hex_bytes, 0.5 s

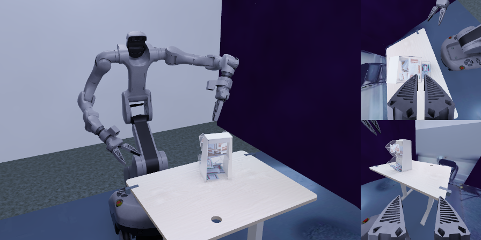R -276 826 1617, 75 47 -46, -52 0 -85, 119. L 196 605 1683, -26 88 -40, -21 36 91, 21. Base. Camera 893, 0 34 94, 100 0 0

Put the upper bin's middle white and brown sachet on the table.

800800800800800800009800800800800800800D4E8EE7BD7E9
